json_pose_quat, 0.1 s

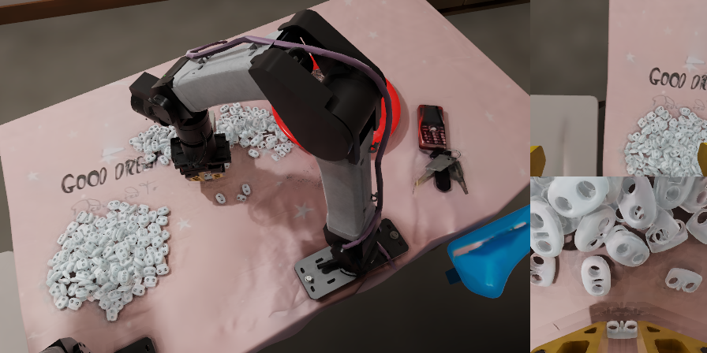R 258 -65 19, -5 -1 -100, -30 -95 3, 16. L 281 272 305, 49 0 -87, 0 -100 0, 94. Camera -120 0 699, 42 -21 -88, -44 -90 0
{"right": {"position": [0.258, -0.065, 0.019], "rotation": [0.010, 0.988, -0.153, -0.021], "gripper": 0.016}, "left": {"position": [0.281, 0.272, 0.305], "rotation": [0.002, 0.967, 0.000, 0.254], "gripper": 0.094}}

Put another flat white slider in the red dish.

{"right": {"position": [0.263, -0.064, 0.034], "rotation": [0.004, 0.988, -0.153, -0.009], "gripper": 0.001}}
